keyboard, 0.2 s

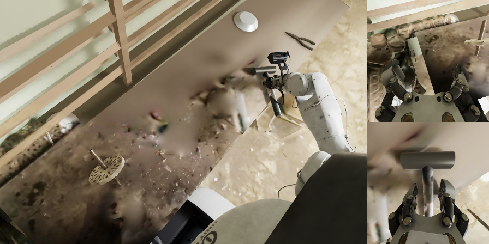R 498 841 519, -10 85 52, 98 0 19, 55. L -294 691 -142, -43 54 72, 85 -1 52, 120. Camera 856, 13 93 34, 99 -14 0

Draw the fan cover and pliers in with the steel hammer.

R> d1 r4 s4 i1
